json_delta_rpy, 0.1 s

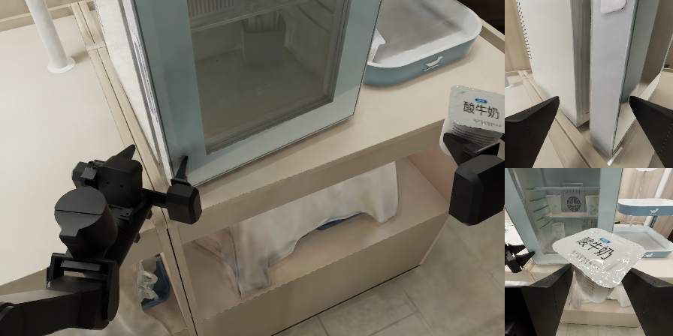R 248 -324 259, 96 4 -29, 5 -100 1, 52. L 508 -18 92, 76 -65 -2, -65 -76 2, 86. Camera 41 38 615, 57 -27 -77, -42 -91 0

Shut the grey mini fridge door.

{"right": {"position": {"x": -0.1, "y": -0.8, "z": -0.4}, "rotation": {"roll": 0.3, "pitch": -0.2, "yaw": 0.1}, "grip": 0.56}, "left": {"position": {"x": 1.1, "y": -0.2, "z": -0.1}, "grip": 1.00}}
